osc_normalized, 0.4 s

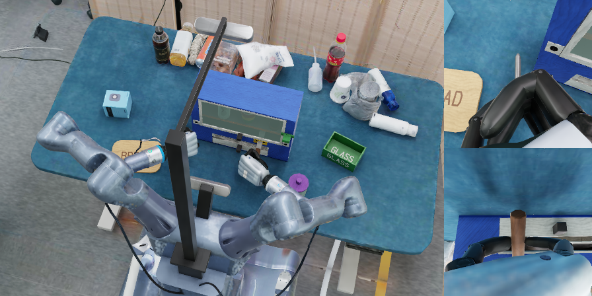R 368 -81 56, 77 1 -63, 0 100 1, 16, tips -1 96 113, -14 113 143, -20 78 90, -37 80 83, -54 81 72. L 343 165 108, 57 22 -79, 36 -93 0, 16, tips -1 97 117, 18 112 147, 19 79 82, 36 83 73, 54 83 67. Camera -562 -215 1787, 47 13 -87, 26 -96 0

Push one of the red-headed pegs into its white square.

[0.000, 0.000, 0.000, 0.000, 0.000, 0.000, 1.00, 0.000, 0.000, 0.000, 0.000, 0.000, 0.000, 0.000, 0.000, 0.000, 0.000, 0.000, 0.000, 0.000, 0.000, 0.000, -0.028, -0.082, 0.027, -0.301, -0.104, -0.356, 1.00, 0.000, 0.000, 0.000, 0.000, 0.000, 0.000, 0.000, 0.000, 0.000, 0.000, 0.000, 0.000, 0.000, 0.000, 0.000]
